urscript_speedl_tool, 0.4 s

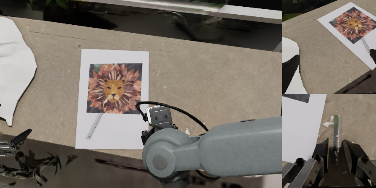R -15 856 122, -5 97 26, 98 -1 21, 25. L -357 712 139, 45 64 62, 81 0 -59, 99. Camera 872, -7 96 26, 100 8 0

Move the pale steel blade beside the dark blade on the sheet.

speedl(in_tool([-0.004, 0.000, 0.013, 0.00, 0.00, 0.00]), a=5) # right
rq_move(189) # right
speedl(in_tool([0.000, 0.000, 0.000, 0.00, 0.00, 0.00]), a=5) # left
rq_move(0) # left
